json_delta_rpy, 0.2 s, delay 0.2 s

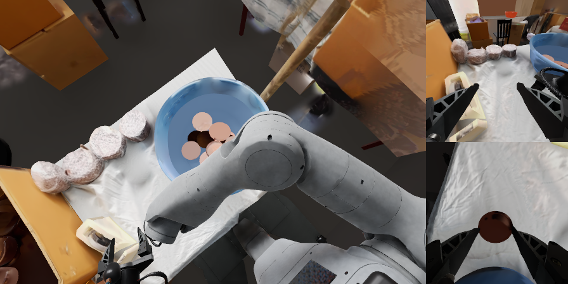R 306 140 43, 1 0 -100, 90 43 1, 71. L 354 296 168, 77 -24 -59, -29 -96 1, 82. Camera 268 23 831, 20 -17 -97, -65 -76 0

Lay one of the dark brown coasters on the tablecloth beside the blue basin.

{"right": {"position": {"x": -1.0, "y": -0.4, "z": -0.3}, "rotation": {"roll": 0.0, "pitch": 0.1, "yaw": -0.1}, "grip": 0.71}}
